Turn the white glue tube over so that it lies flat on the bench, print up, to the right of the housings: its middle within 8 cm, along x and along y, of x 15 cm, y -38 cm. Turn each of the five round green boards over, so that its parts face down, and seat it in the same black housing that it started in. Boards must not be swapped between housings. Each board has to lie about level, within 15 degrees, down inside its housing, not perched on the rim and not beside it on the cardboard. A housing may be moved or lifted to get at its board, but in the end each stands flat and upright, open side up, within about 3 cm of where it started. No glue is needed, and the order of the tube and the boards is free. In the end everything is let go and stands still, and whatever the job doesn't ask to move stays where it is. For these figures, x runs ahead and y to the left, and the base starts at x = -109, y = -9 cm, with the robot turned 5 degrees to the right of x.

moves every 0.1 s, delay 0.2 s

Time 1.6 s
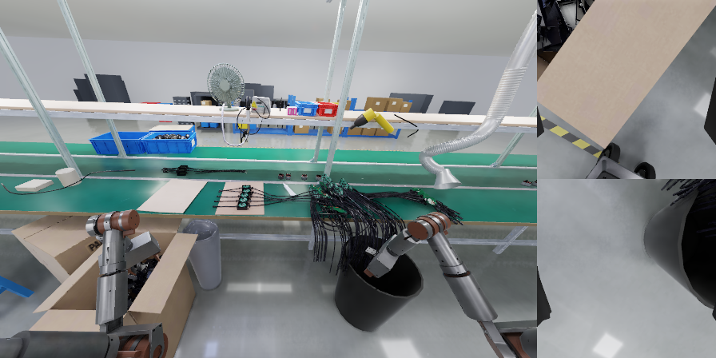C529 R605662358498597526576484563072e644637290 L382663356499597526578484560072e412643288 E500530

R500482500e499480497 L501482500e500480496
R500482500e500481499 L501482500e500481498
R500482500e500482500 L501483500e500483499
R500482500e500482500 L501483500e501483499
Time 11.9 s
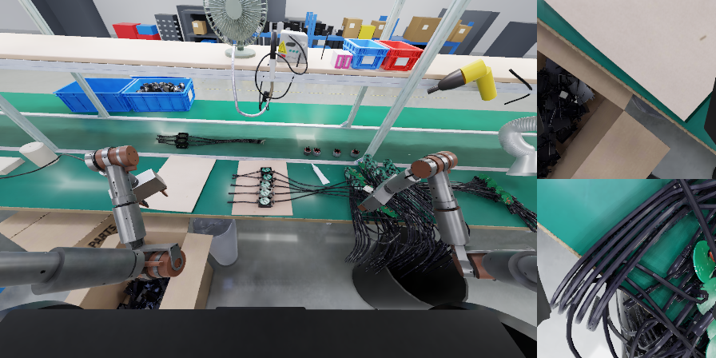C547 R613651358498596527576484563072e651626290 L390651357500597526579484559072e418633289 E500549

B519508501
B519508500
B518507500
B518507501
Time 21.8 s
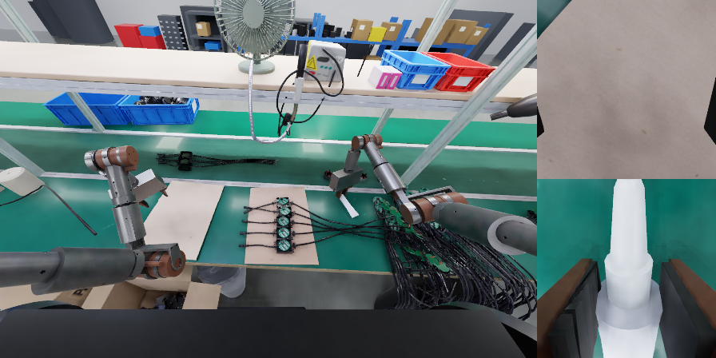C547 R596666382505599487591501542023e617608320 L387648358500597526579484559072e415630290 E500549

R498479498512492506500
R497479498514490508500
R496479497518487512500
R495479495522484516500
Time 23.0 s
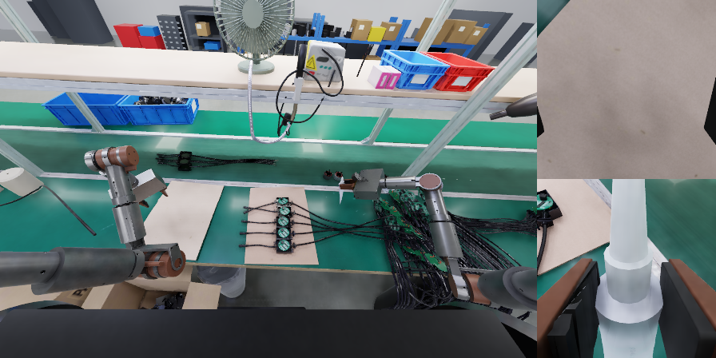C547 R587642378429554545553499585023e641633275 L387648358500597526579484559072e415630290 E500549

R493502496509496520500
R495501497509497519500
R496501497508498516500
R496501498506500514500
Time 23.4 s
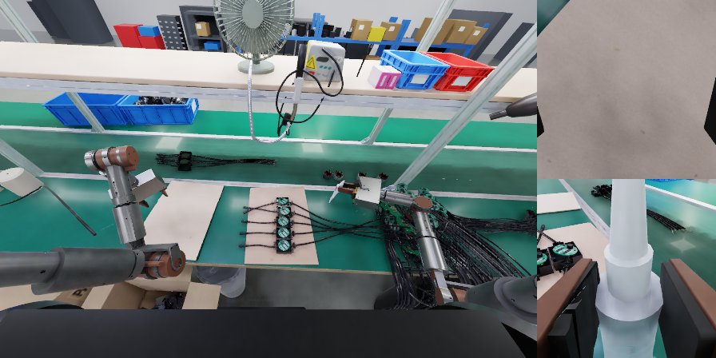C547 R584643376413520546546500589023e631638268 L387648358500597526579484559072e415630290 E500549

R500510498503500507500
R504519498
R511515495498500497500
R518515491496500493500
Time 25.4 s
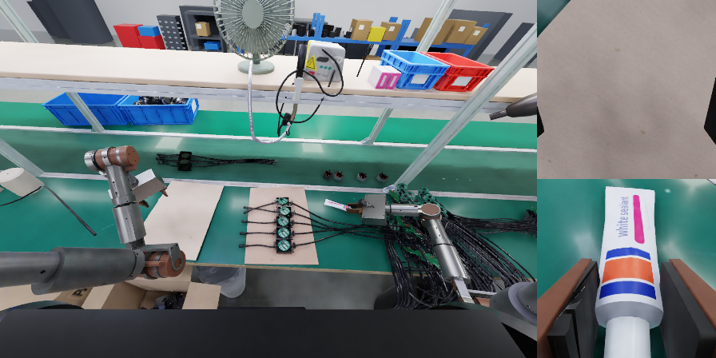C547 R601671366426555538546501589024e643635262 L387648358500597526579484559072e415630290 E500549

hold
hold
hold
hold
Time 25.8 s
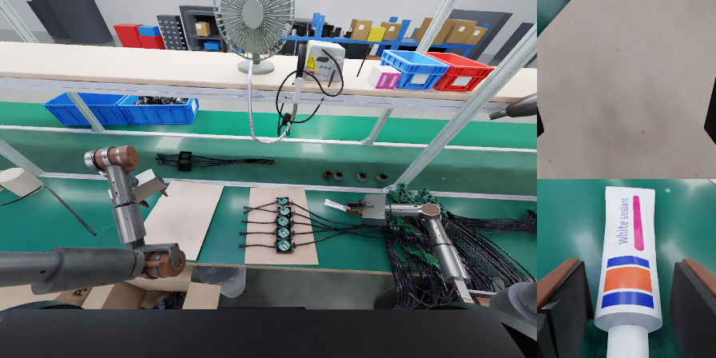C547 R601671366426555538546501589034e644635262 L387648358500597526579484559072e415630290 E500549

hold
R503493500
R505485499
R505480499
R505478499
R504479498
R503480497
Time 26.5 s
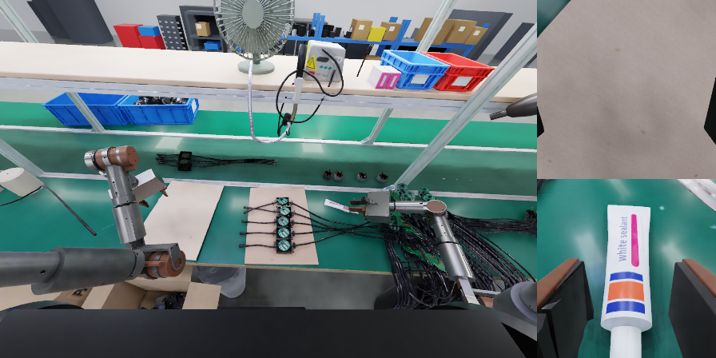C547 R603664366425555538546501589034e646634263 L387648358500597526579484559072e415630290 E500549

R499486495
R496492493501499500500
R480496481501494501500
R465497471500491503500
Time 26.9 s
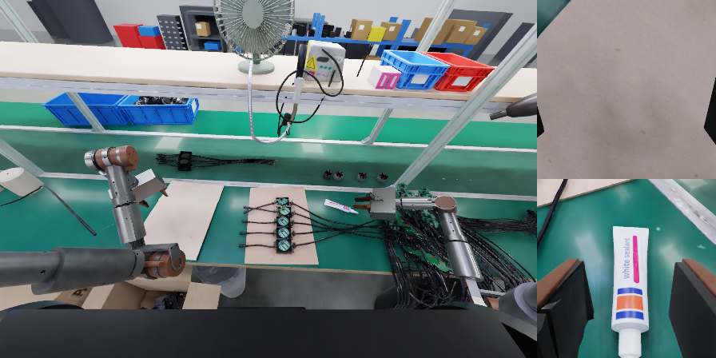C547 R603657364425555538546501589034e647633262 L387648358500597526579484559072e415630290 E500549

R450498461500488504500
R438498453501485505500
R447498461501487505500
R460499472501491503500
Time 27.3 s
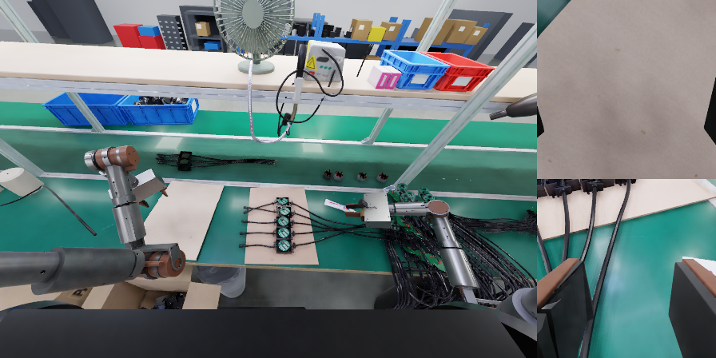C547 R586655350418551526531502595034e644636257 L387648358500597526579484559072e415630290 E500549

R463499474501492503500
R462499474500492503500
R450499468500489503500
R438498461501487505500
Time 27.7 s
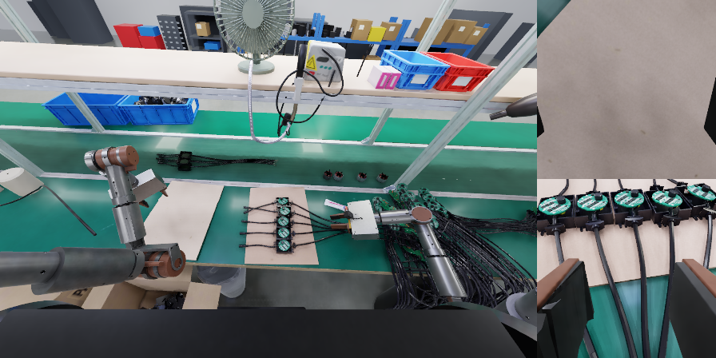C547 R565655335412546512515502599034e635639252 L387648358500597526579484559072e415630290 E500549

R446498468501490504500
R456499477501493503500
R467503486501495502500
R475507492
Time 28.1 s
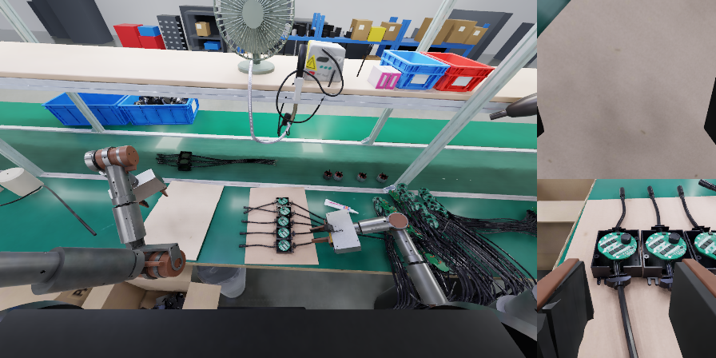C547 R544655322409542499500502600034e626642249 L387648358500597526579484559072e415630289 E500549

R481511495500499501500
R484514495
R488514497500499500500
R491513498e496500501
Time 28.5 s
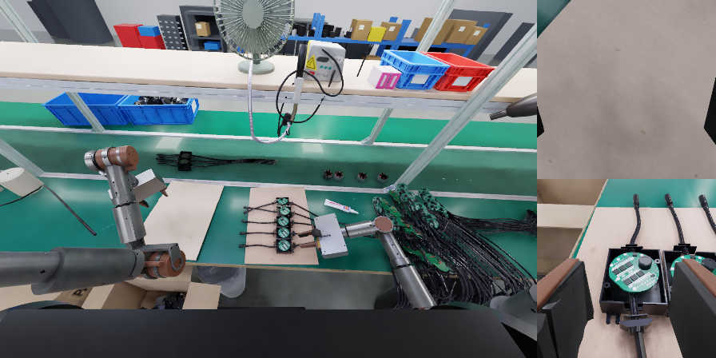C547 R534659319408540497496500600034e620643248 L387648358500597526579484559072e415630289 E500549

R496507499
hold
hold
hold
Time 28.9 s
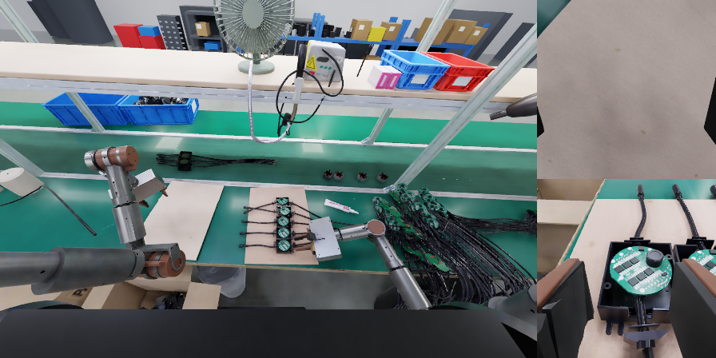C547 R531663318409540496496501600034e618643247 L387648358500597526579484559072e415630289 E500549

R494501493
R488503486
R483505480
R481505477
R483504478
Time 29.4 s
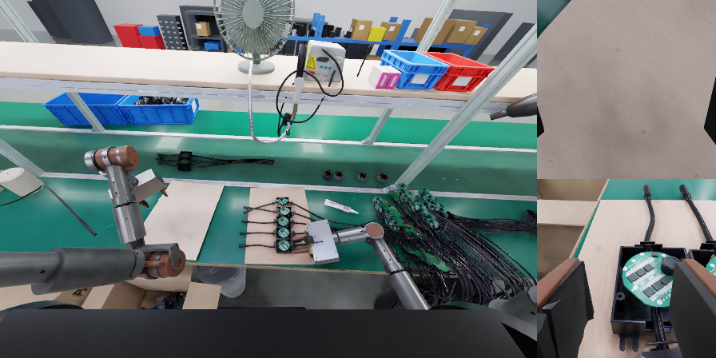C547 R526665313409540496496500600034e616643243 L387648358500597526579484559072e415630289 E500549

R486504481
R492502490
R498501497
hold
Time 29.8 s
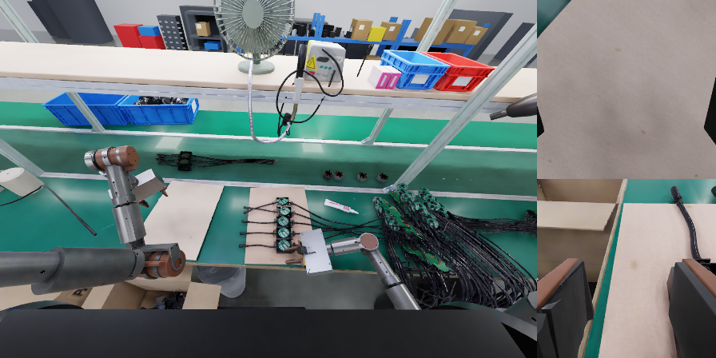C547 R521666306409540496495501600034e613643237 L387648358500597526579484559072e415630289 E500549

hold
R509497504
R518494508500499500500
R523495513
R525496517500499500500
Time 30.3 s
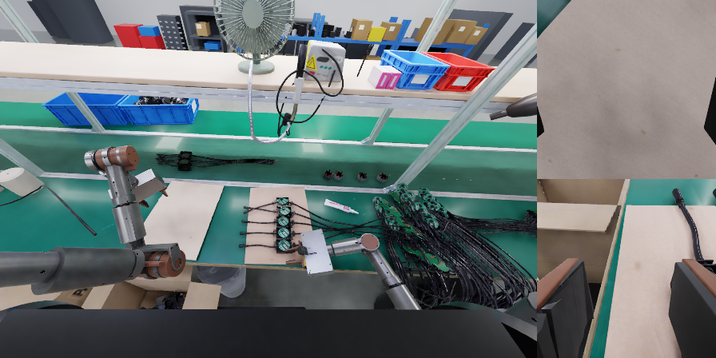C547 R524665307408540495495501600034e615643238 L387648358500597526579484559072e415630289 E500549

R521500521
R517503525500498500500
R512504524
R508505523
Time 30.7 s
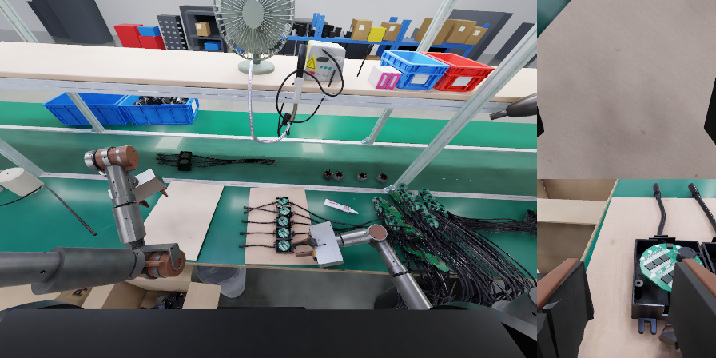C547 R532664314408539493493501600034e619643244 L387648358500597526579484559072e415630289 E500549

R504503512
R501500503
hold
hold
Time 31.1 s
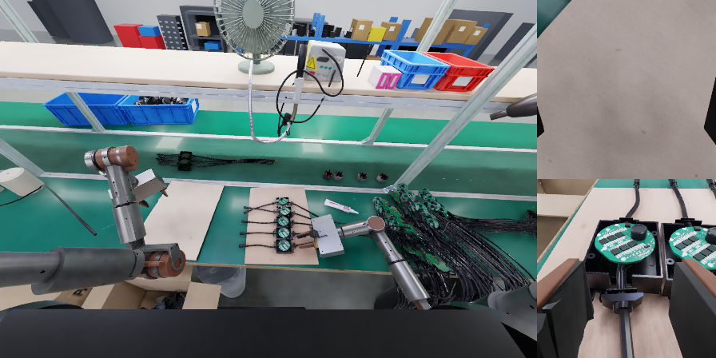C547 R535666321408539493492501600034e620643252 L387648358500597526579484559072e415630289 E500549

R497502499500501503500
R494504497500501506500
R493505496499502506500
R493506497499502506500
R494507498499501504500
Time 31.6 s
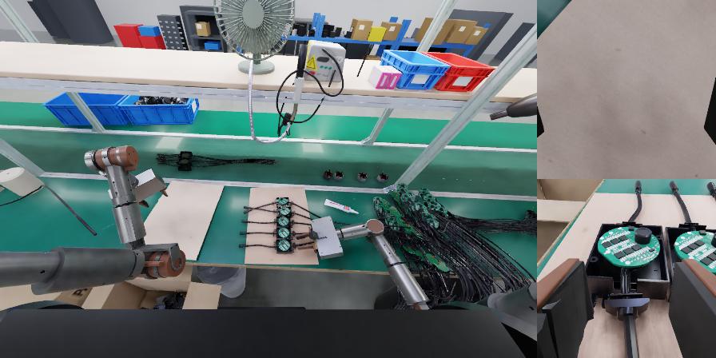C547 R533667320406535494493500600034e619643250 L387648358500597526579484559072e415630289 E500549

R495507499
R496506499
R497505500
R498502500500500500494
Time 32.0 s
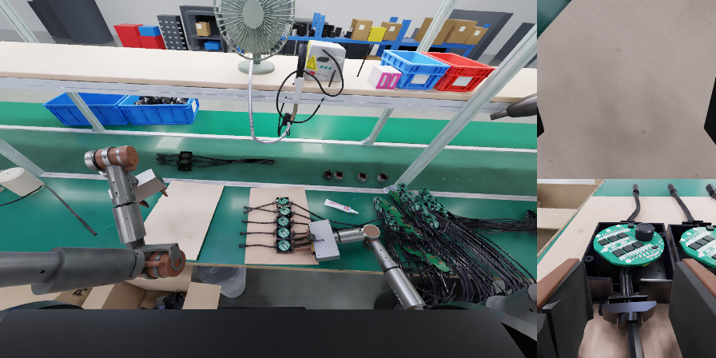C547 R531670320405530495495501600034e616643248 L387648358500597526579484559072e415630290 E500549

R500500500500500500494
R500500500500500500488
R500500500500500500488
R500500500500500500488
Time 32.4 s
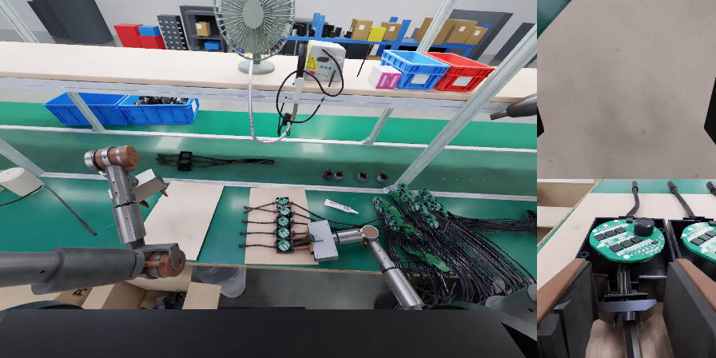C547 R531671320405530496495500600026e615643248 L387648358500597526579484559072e415630289 E500549

R500500500500500500494
R500500500500500500494
R500500500500500500494
R500500500500500500504
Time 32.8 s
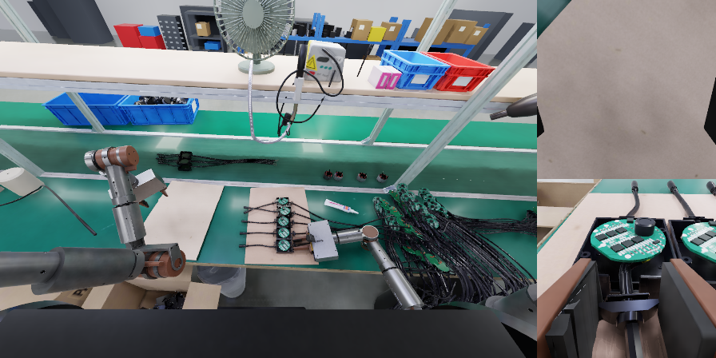C547 R531671320405530495495500600024e615643248 L387648358500597526579484559072e415630289 E500549

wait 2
R499494500498501497500
R498488500496502494500
R498487500493503494500
R498488501491504495500
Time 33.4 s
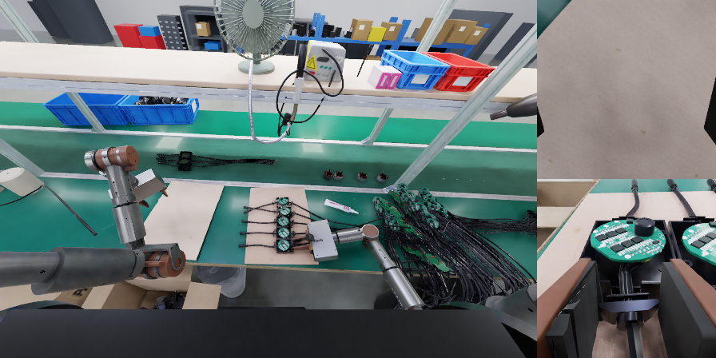C547 R530669320406533495496503600024e615643248 L387648358500597526579484559072e415630289 E500549

R498490500487506495500
R498491500482508494500
R497491501473514493500
R497491501465519491500
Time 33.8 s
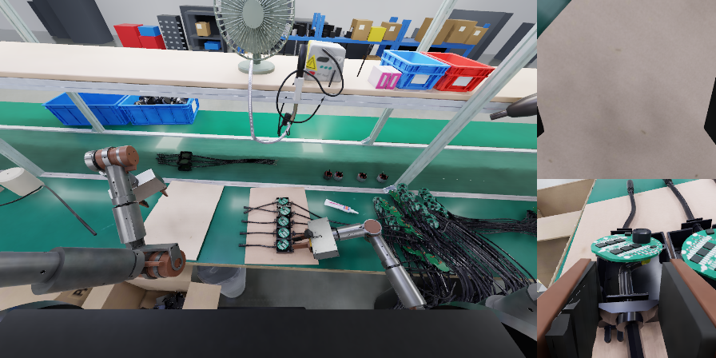C547 R529665319409541496506523597024e615643249 L387648358500597526579484559072e415630289 E500549

R497493500461522492500
R497495501460524494500
R498497500461524497500
R499498500462524498500
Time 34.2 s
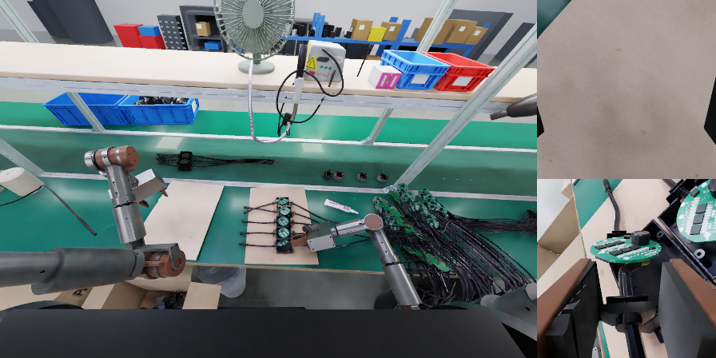C547 R528662319414551497541573555024e607644249 L387648358500597526579484559072e415630289 E500549

R499499499461524499500
R498499499460525500500
R499499499459524502500
R499499499459524504500
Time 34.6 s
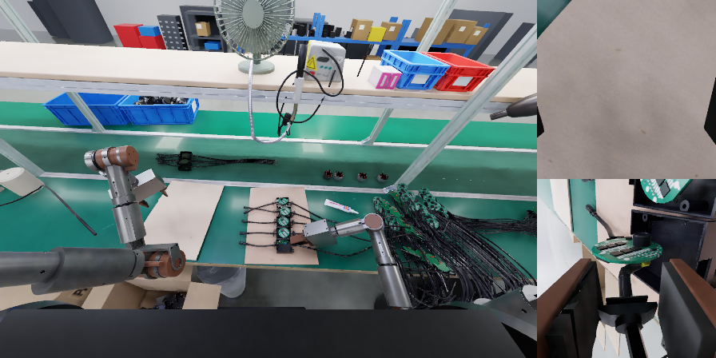C547 R528662319414551498551585485024e596644247 L387648358500597526579484559072e415630289 E500549

R499500500460522506500
R499500499460521508500
R499500499462518509500e492498496
R499501500465515509500e500500497
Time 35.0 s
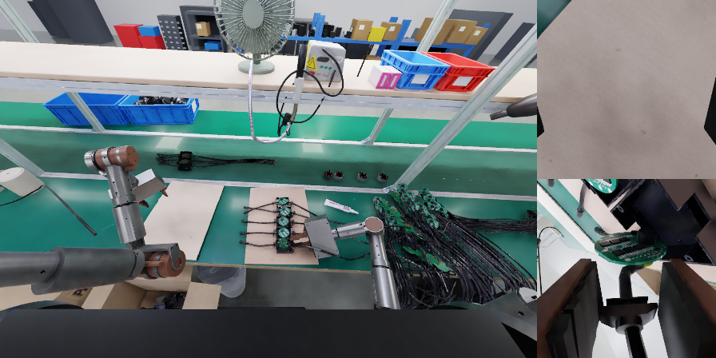C547 R528661319410543498528556422024e585642245 L387648358500597526579484559072e415630289 E500549

R500502499468512506500
R499501499471510505500
R499501500474509502500e501500498
R500501500476508500500e507501497
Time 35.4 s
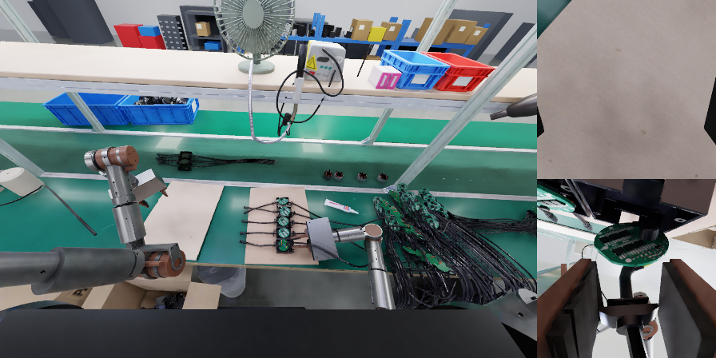C547 R528662318405531498506511401024e582642244 L387648358500597526579484559072e415630289 E500549

R500501499488504500500
hold
hold
hold
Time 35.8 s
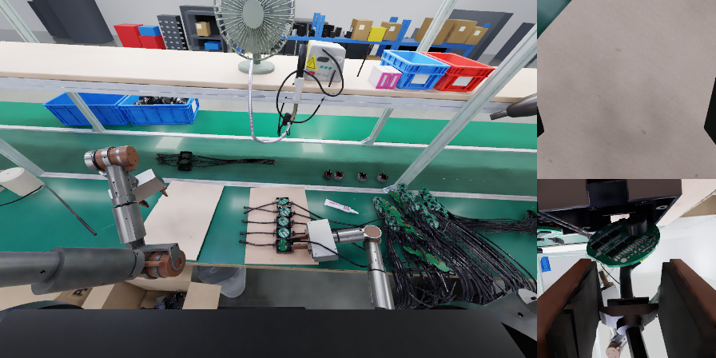C547 R527663318405531498499490400024e582641244 L387648358500597526579484559072e415630289 E500549

hold
R502502500500500497500
R503505500500500493500
R503505500500500492500
R503504500500500493500e519504498
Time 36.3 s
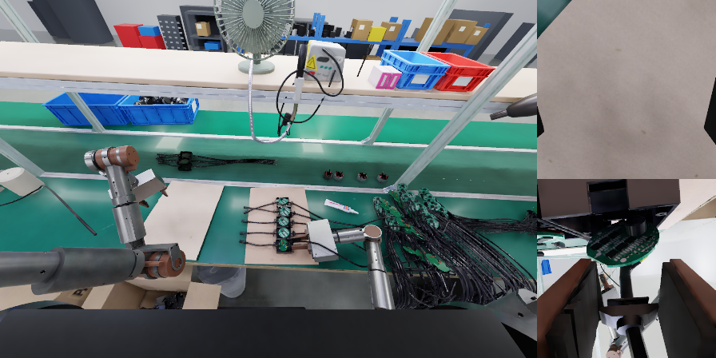C547 R528664318407535498498490401024e583642244 L387648358500597526579484559072e415630289 E500549

R502505500500500493500e522504498
R503506499501499493500
R503505500503498493500
R502505500504498493500
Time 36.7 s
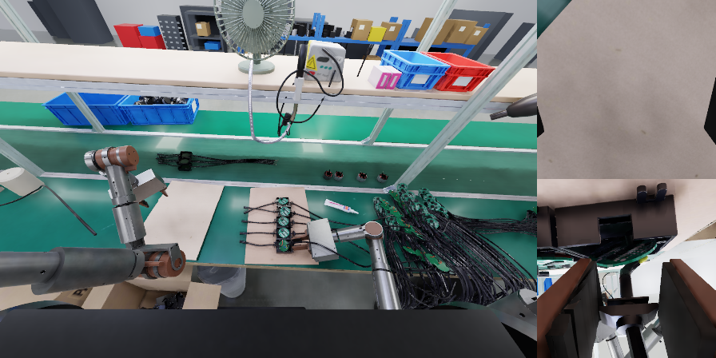C547 R529666318410545498497491400024e588643243 L387648358500597526579484559072e415630289 E500549

R502504500505497493500
R502504500506496493500e516502502
R501503500516490495500e523503502
R501502500525483497500
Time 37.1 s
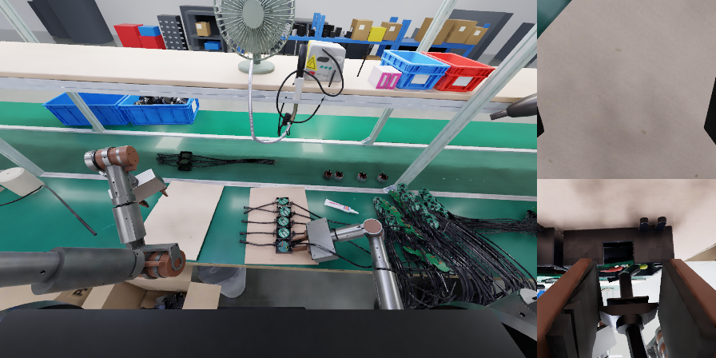C547 R530668318416554498501497400024e590643244 L387648358500597526579484559072e415630289 E500549

R500500500530478495500
R500500500534474491500
R501499501534472491500
R501499502533471493500
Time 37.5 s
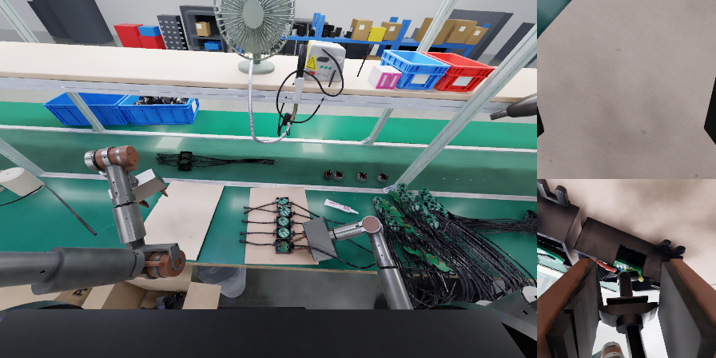C547 R530669318422563499535541416024e602644247 L387648358500597526579484559072e415630289 E500549

R501499502532471495500
R501499501532470495500
R501500501532471497500
R501500501531472500500
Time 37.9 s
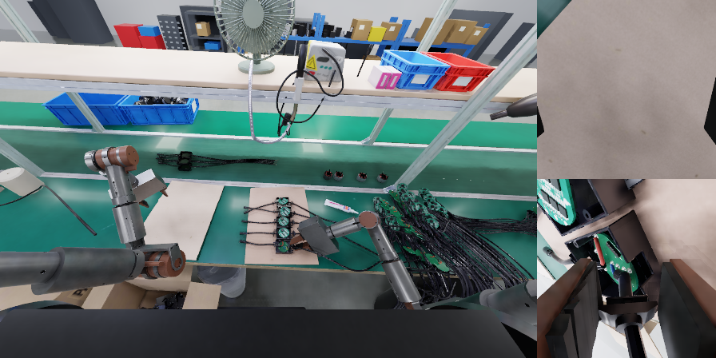C547 R530668319428569499565566462024e613643254 L387648358500597526579484559072e415630290 E500549

R502500500531472499500
R502500500531472499500
R502500500532473503500
R502501500532474507500
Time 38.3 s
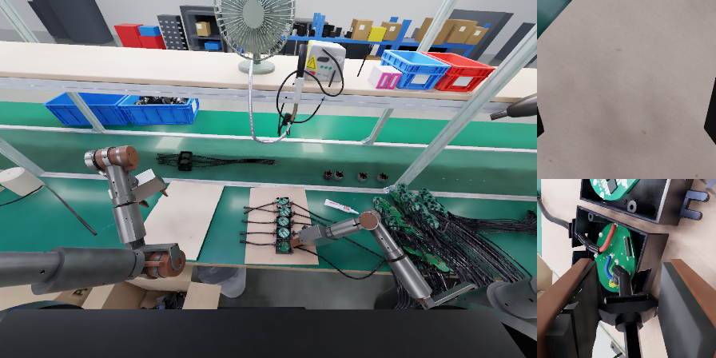C547 R530668319429570503566566537024e626640258 L387648358500597526579484559072e415630289 E500549

R503505498532477510500
R504506498533480514500
R505507496529484514500
R504507496526488513500
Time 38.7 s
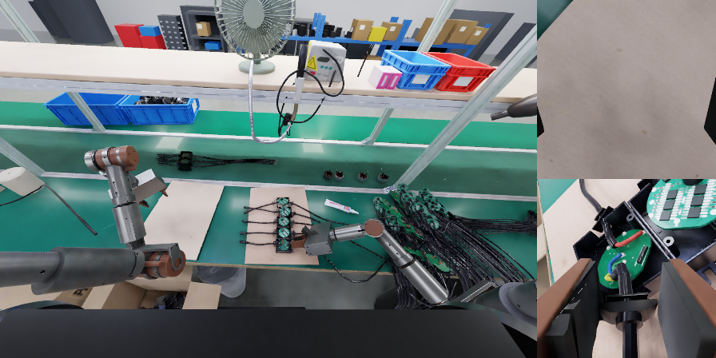C547 R530667320416553508533539586024e636638254 L387648358500597526579484559072e415630290 E500549

R502505497522492511500
R502504498518494509500
R501503499513496506500
R500502500508498504500
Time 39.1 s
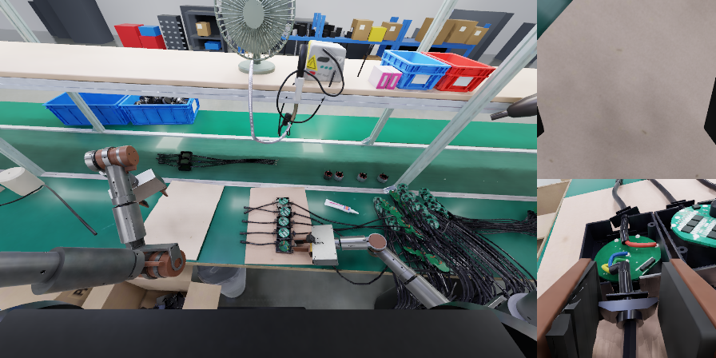C547 R531669319407536511515511598024e639637246 L387648358500597526579484559072e415630290 E500549

R500500500504499502500
hold
hold
hold
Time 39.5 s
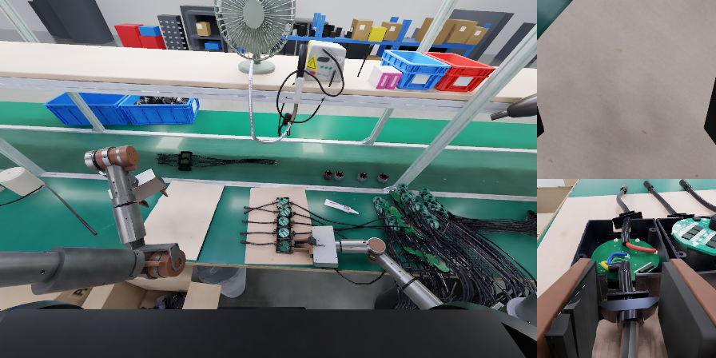C547 R531670319405530511512501599024e636638243 L387648358500597526579484559072e415630290 E500549

R500500500500500500514
R500500500500500500509
hold
hold
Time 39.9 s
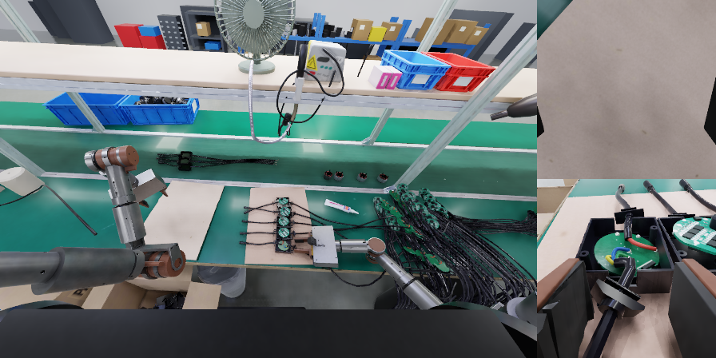C547 R532670319405530511512501599034e636638243 L387648358500597526579484559072e415630290 E500549

hold
hold
hold
R501494499
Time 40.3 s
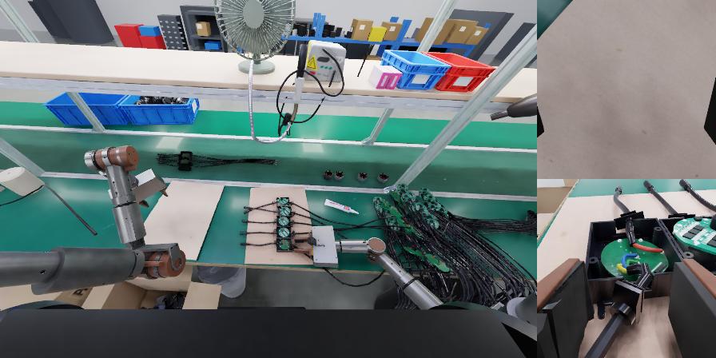C547 R532670319405530511512501599033e636638243 L387648358500597526579484559072e415630290 E500549

R501489499
R502486499500499499500
R504485500500498498500
R506489502500497497500
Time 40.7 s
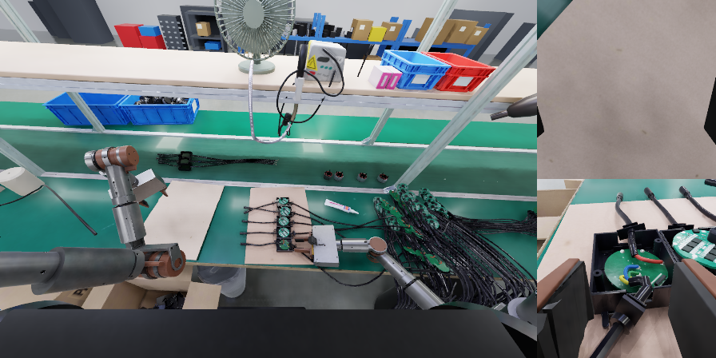C547 R532666319405531511512501599033e638637244 L387648358500597526579484559072e415630290 E500549

R508491506500497497500
R511493520500495496500
R514495533500494495500
R509497531501496496500
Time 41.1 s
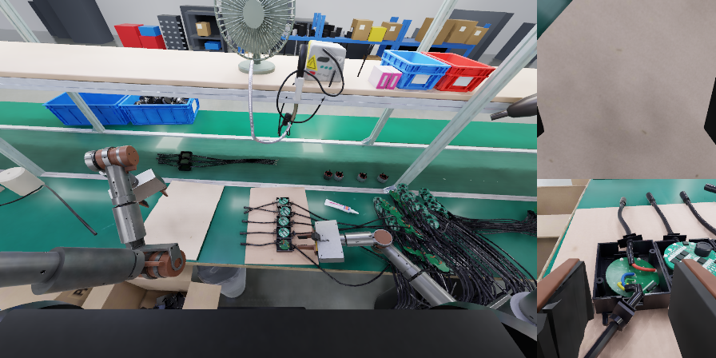C547 R535662321407535504505502600033e642636251 L387648358500597526579484559072e415630290 E500549

R503498522501498497500
R499504514
R496508509500499500500
R494509504
